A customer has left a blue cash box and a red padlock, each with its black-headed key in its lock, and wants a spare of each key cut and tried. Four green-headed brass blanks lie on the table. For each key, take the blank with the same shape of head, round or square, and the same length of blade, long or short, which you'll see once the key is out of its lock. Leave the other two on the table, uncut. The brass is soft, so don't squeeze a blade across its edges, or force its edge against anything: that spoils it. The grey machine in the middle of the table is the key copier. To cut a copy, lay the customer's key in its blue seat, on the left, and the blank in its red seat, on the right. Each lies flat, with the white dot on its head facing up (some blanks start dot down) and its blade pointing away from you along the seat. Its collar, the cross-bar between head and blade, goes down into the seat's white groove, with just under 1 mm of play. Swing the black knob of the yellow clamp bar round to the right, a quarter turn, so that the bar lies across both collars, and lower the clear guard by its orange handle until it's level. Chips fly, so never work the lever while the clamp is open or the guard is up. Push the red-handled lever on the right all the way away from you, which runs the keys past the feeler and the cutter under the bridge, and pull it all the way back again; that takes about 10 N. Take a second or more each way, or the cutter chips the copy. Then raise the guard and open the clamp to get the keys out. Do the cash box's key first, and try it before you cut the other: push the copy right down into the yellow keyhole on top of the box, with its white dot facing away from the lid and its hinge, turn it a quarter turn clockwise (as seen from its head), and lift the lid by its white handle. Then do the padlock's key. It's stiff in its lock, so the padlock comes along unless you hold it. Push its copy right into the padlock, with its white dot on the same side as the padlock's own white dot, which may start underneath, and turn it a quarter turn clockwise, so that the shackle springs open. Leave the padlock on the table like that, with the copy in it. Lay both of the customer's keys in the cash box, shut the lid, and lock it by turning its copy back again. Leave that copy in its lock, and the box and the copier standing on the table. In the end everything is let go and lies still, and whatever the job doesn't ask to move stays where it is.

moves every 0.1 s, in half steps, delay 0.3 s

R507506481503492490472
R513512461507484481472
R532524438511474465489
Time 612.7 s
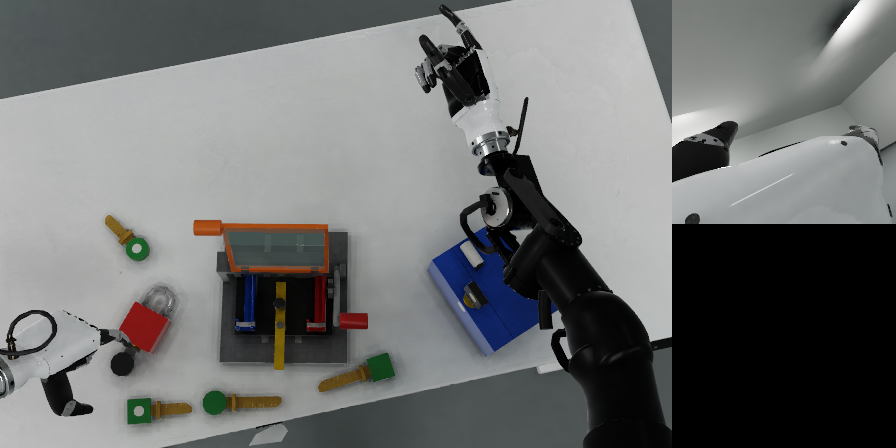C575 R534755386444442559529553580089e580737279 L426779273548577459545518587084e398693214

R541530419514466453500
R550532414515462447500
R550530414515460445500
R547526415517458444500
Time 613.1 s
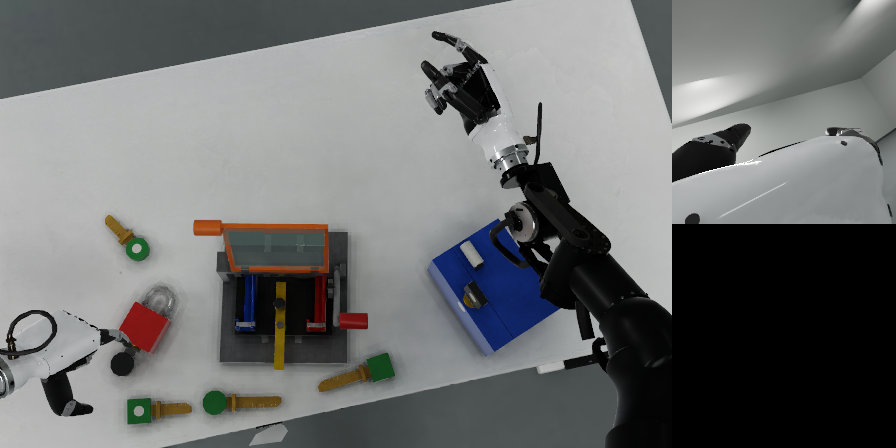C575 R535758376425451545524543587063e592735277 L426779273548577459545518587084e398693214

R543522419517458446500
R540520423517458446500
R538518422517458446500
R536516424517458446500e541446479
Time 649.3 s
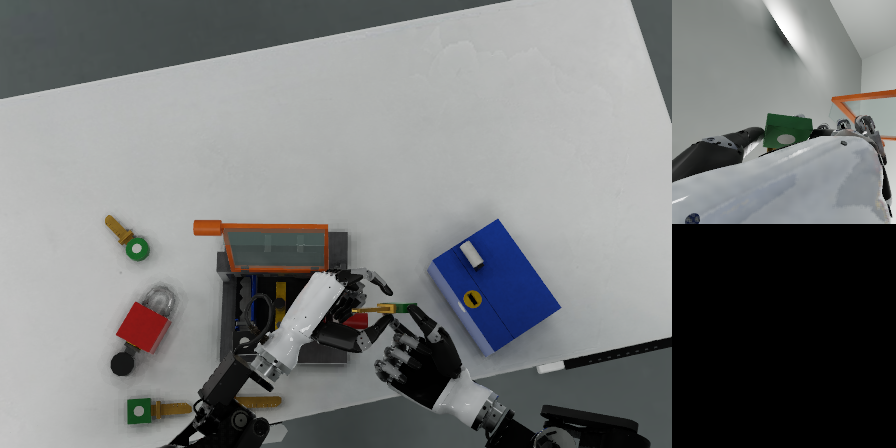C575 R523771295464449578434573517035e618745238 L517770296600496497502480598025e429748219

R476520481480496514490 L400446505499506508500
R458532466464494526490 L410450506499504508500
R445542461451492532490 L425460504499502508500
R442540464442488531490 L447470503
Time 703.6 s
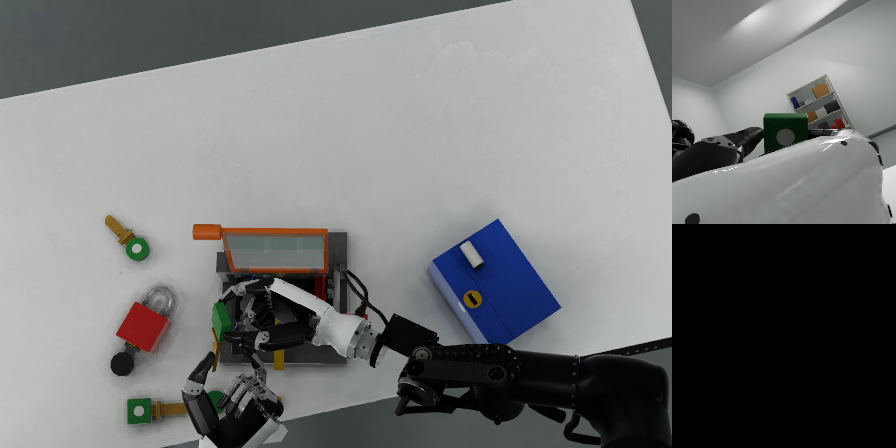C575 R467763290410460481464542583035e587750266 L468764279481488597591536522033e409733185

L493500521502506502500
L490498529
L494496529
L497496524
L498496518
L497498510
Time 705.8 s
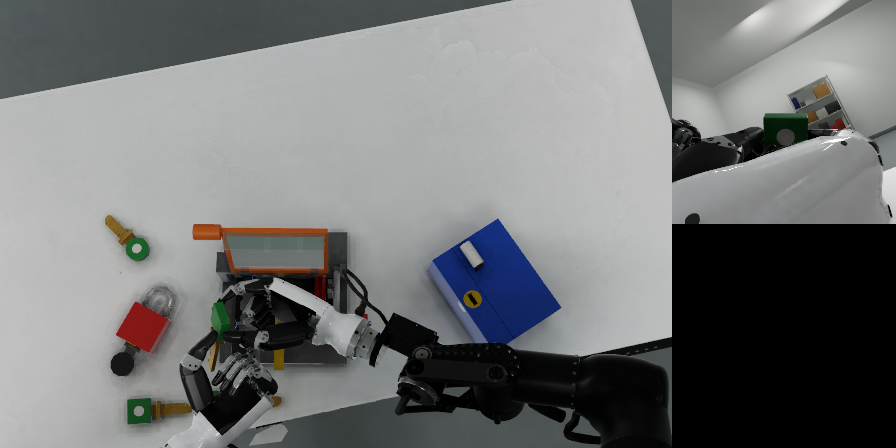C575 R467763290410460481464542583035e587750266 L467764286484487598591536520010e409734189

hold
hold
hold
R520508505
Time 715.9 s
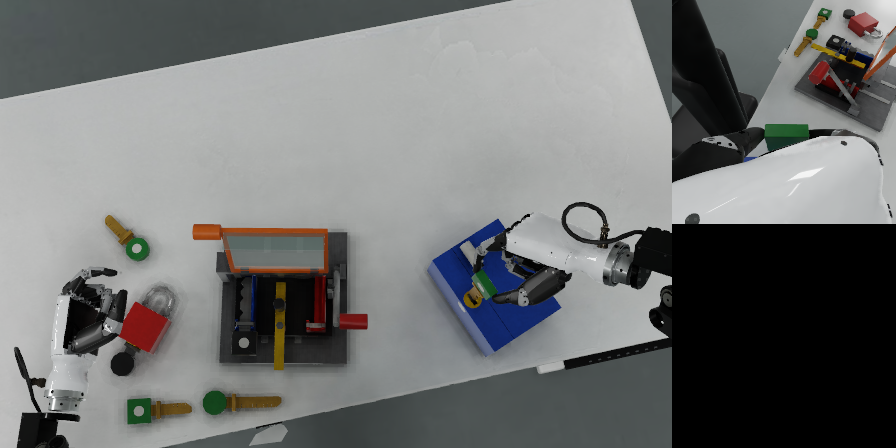C575 R552772303435564460447499585035e627693258 L430775303566451556448524582025e422748198

R500510500
R500514498
R500516498
R498516500
R498516500
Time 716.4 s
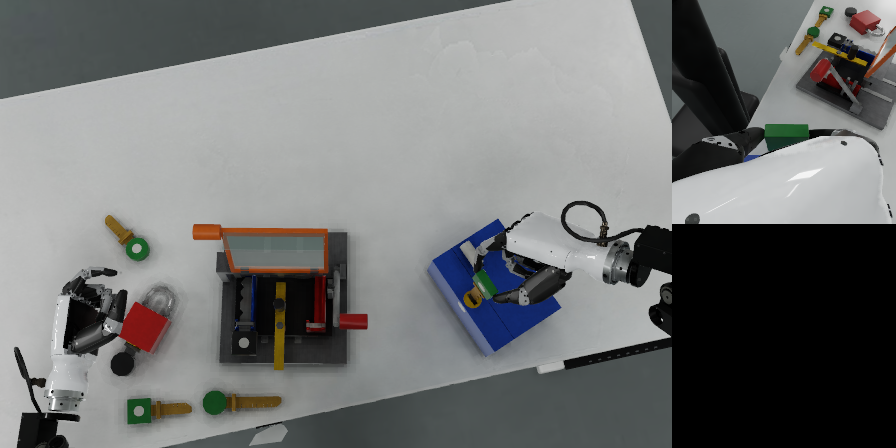C575 R552773303436564459446500584035e627693258 L430775303566451556448524582025e422748198

R500514500
R499514504
R499514504
R499516504
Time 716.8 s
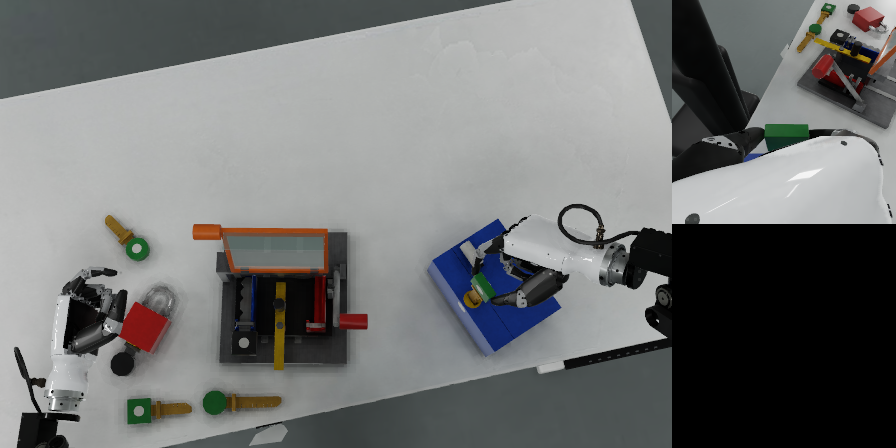C575 R552776303436564458446501584035e626694260 L430775303566451556448524582025e422748198

R498516504
R498514504
R498510504
R499510504
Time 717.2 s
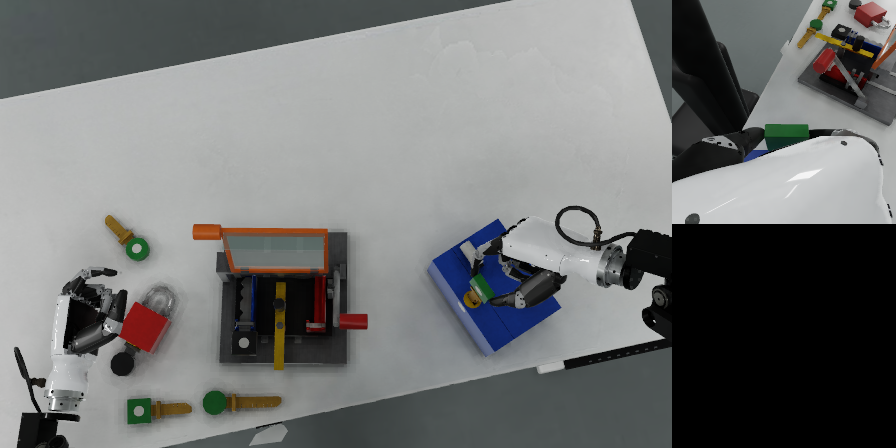C575 R552779303436564458446501584035e625696261 L430775303566451556448524582026e422748198

R499512504
R498514504
R498516502
R498514502
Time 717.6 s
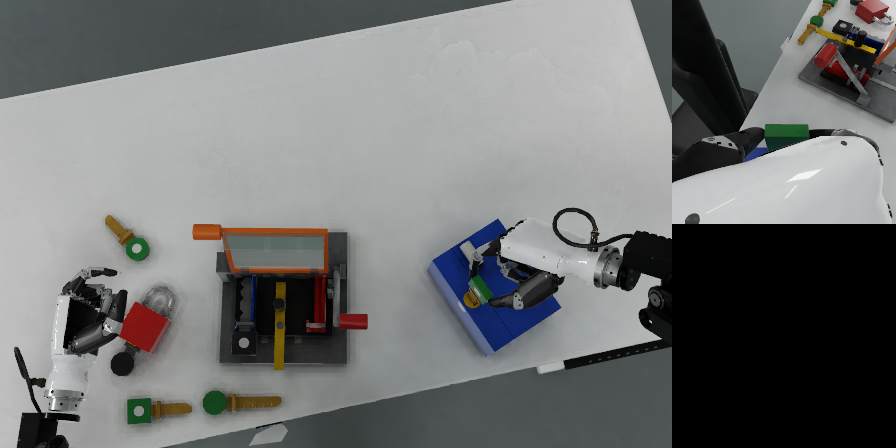C575 R552781303436564458446501584035e624697263 L430775303566451556448524582026e422748198

R499514504
R499514504
R498514504
R498514504e500518500
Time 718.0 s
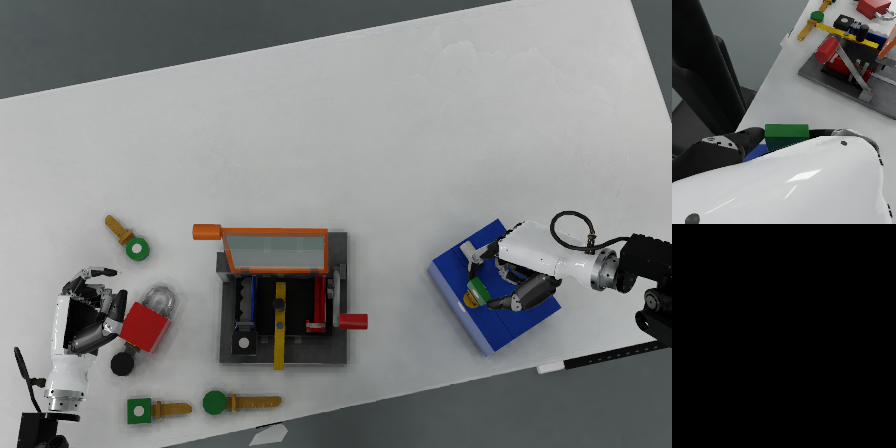C575 R552784303436564458446501584035e624699264 L430775303566451556448524582026e422748198

R498514504e502518500
R499516504
R499516504
R498514504
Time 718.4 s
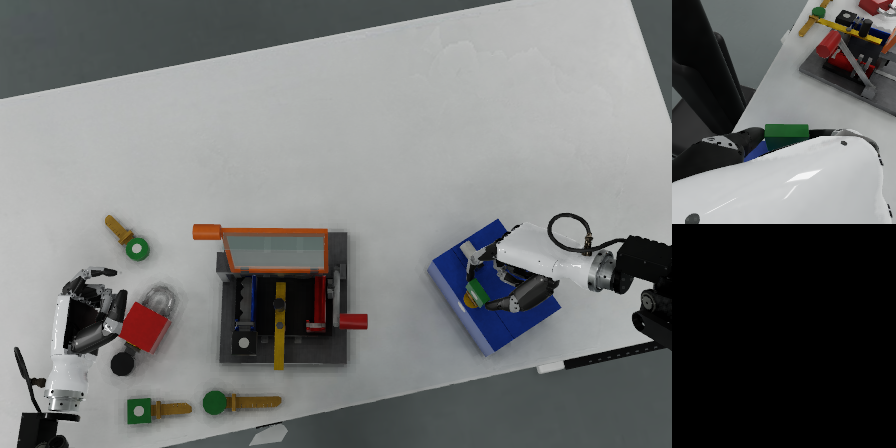C575 R552787303436564458446501584035e623701265 L430775303566451556448524582026e422748198

R498514504
R498514504
R498510504
R500500500
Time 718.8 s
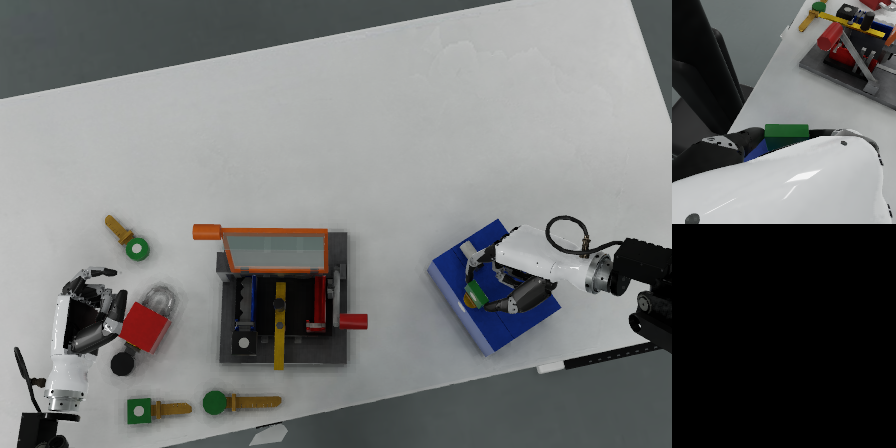C575 R552790303436564458446501584035e623703265 L430775303566451556448524582026e422748198

hold
hold
hold
hold
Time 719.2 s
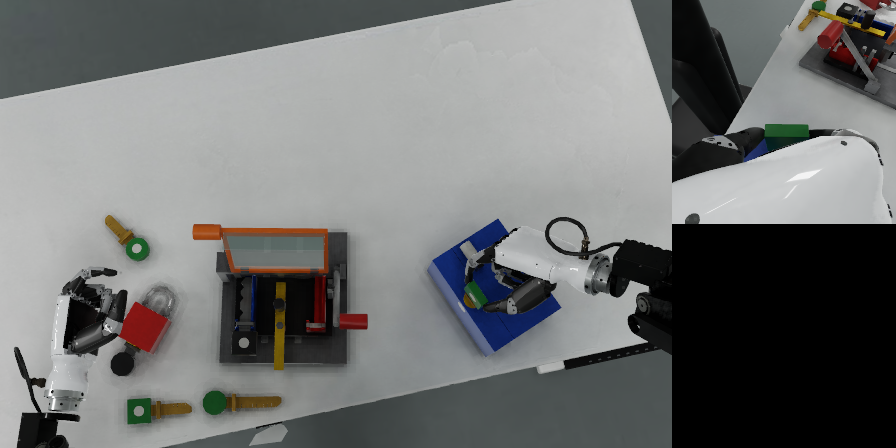C575 R552791303436564458446501584035e622704266 L430775303566451557448524582026e422748198

R500500500498506502490
R500502500497512506490
R500502500497522510490
R500502500494530511490
R500502498494536511490
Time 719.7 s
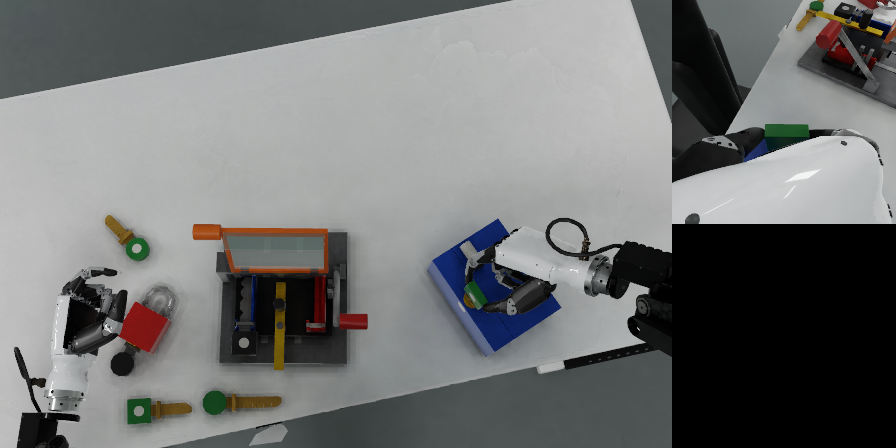C575 R552791303434563460448501586035e623704265 L430775303566451557448524582026e422748198

R502502498494538511490
R500502498494538513490
R500502498496538516490
R501502496496538516490
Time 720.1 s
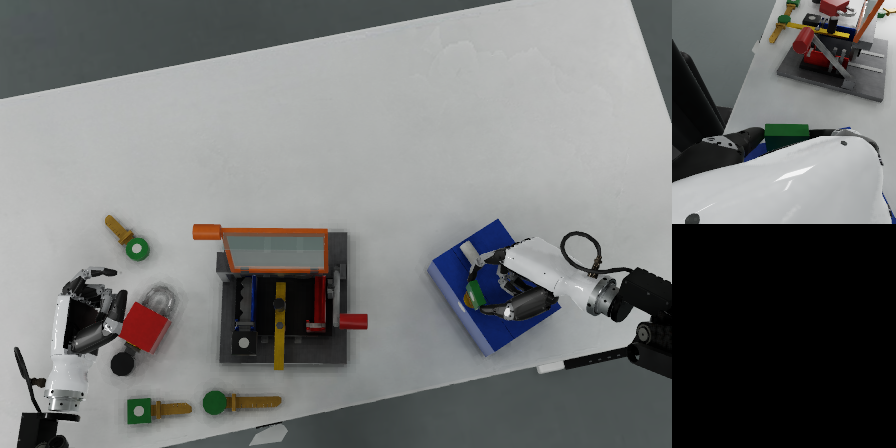C575 R552791303422556474468500595035e625705262 L430775303566451557448524582026e422748198

R501502496498538514490
R499502496498534512490
R499502496498528512490e518544452
R501502496499520510490
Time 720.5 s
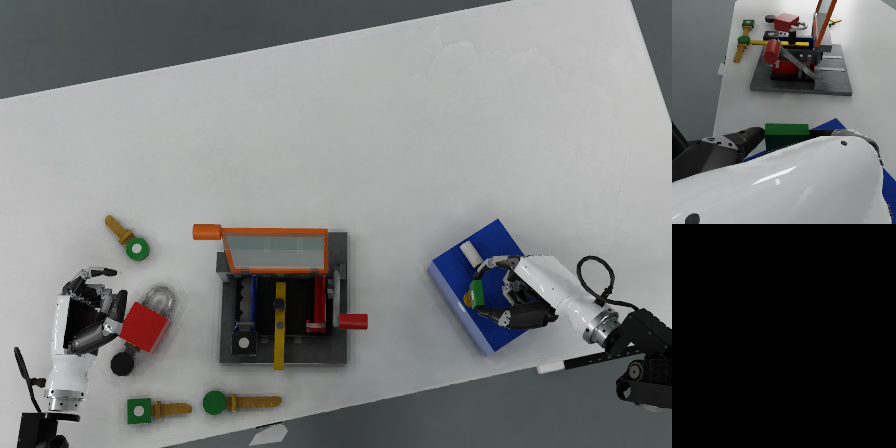C575 R552791303412547496496500600035e627709259 L430775303566451557448524582026e422748198

R503504494499516506490
R501504496500508502490
R502504496
R501502496
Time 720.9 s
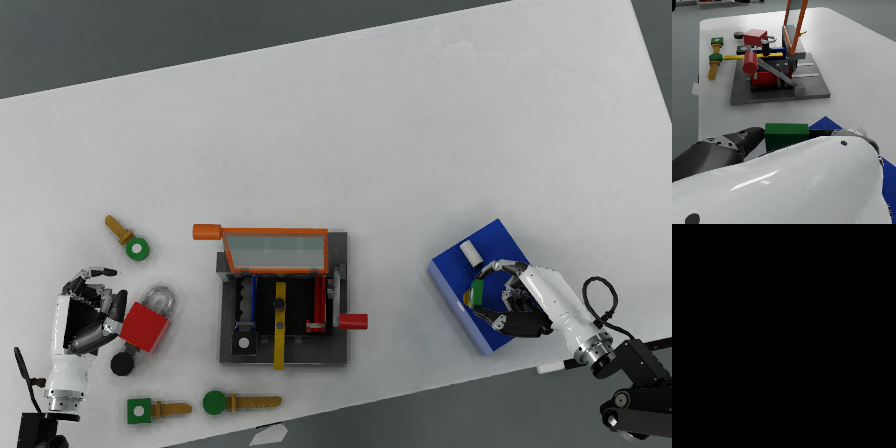C575 R552791303410541512513500599035e629716252 L430775303566451557448524582026e422748198

hold
hold
hold
hold
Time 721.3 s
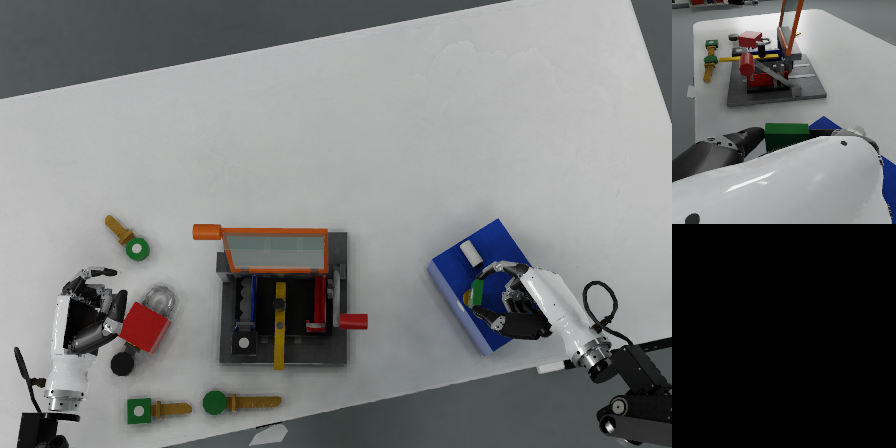C575 R552791303410541514516500599035e630718249 L430775303566451557448524582026e422748198

hold
R502502498498500500526
R502502498498500500526
R500502498498502500519
R498502498500500502506
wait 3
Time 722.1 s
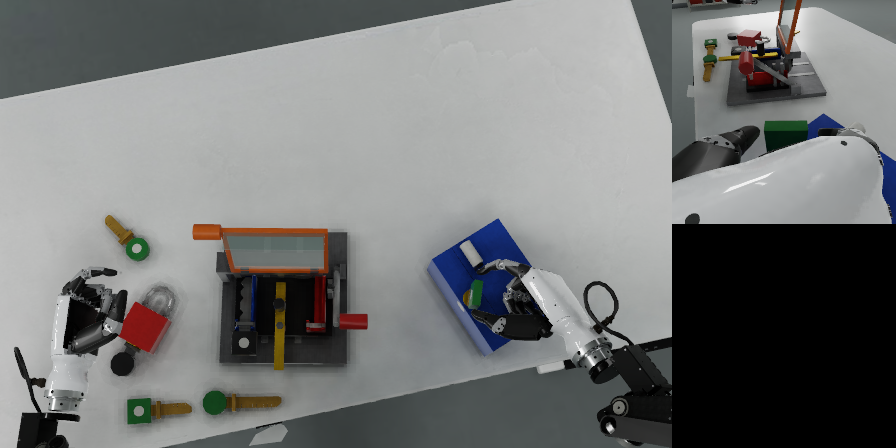C575 R552791303410541514516501599050e630718249 L430775303566451557448524582026e422748198

R521490497
R541480495500498500500
R542476501512478483500
R528472506522456471500
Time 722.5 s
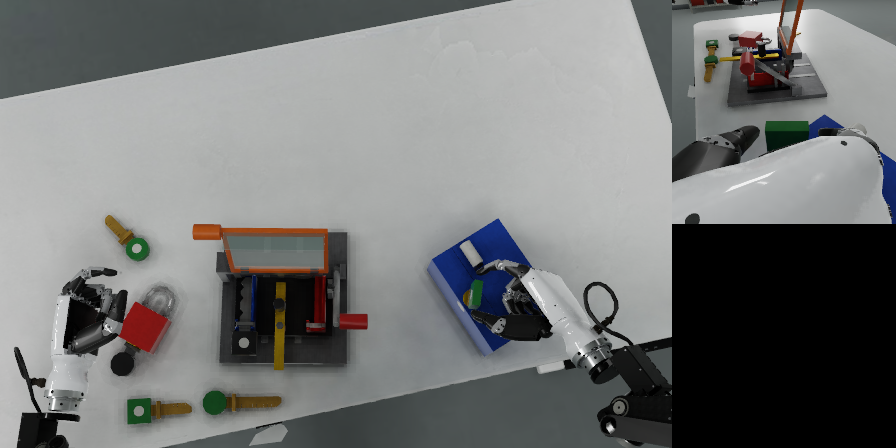C575 R553790302409539514515501599050e630716249 L430775303566451557448524582026e422748198

R512474514527446465500
R502478516529444463500
R496480518529444465500
R493478519529444465500
